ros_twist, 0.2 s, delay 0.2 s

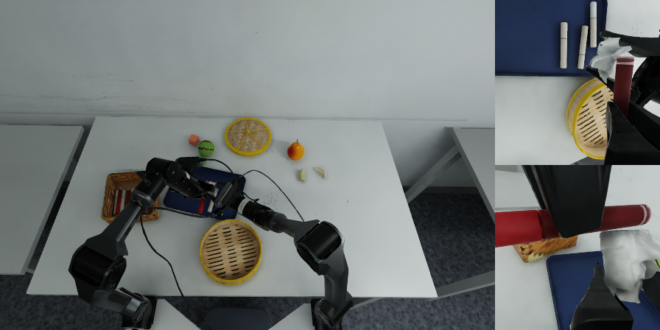R 365 83 159, 55 80 -23, 83 -52 17, 43. L 312 104 221, 15 -34 -93, -16 -94 31, 13. Camera -103 -31 1045, 54 -1 -84, 1 -100 2

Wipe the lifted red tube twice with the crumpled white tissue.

right_twist: {linear: {x: -0.025, y: 0.000, z: -0.014}, angular: {x: 0.01, y: -0.01, z: 0.00}}
right_gripper: {position: 0.038}
left_twist: {linear: {x: 0.000, y: 0.000, z: 0.000}, angular: {x: 0.00, y: 0.00, z: 0.00}}
left_gripper: {position: 0.000}
